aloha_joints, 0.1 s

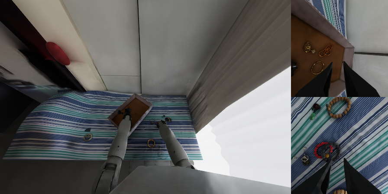R joints 0 2 13 65 -58 -23 -54, 465 -135 59, 20 -17 -96, -67 -75 -1, 31. L joints 1 5 -5 -69 81 -7 -18, 624 258 169, 80 15 -58, 60 -23 76, 29. Torso joints -194. Base. Camera 159 58 1052, 59 0 -81, 0 -100 0
[0.026, 0.090, -0.093, -1.198, 1.417, -0.128, -0.315, 0.33, -0.001, 0.031, 0.226, 1.133, -1.004, -0.394, -0.937, 0.35, -0.194, 0.000, 0.000, 0.000]

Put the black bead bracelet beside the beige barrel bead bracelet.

[0.026, 0.090, -0.093, -1.198, 1.417, -0.128, -0.315, 0.34, -0.012, 0.032, 0.218, 1.118, -1.004, -0.385, -0.941, 0.35, -0.194, 0.000, 0.000, 0.000]
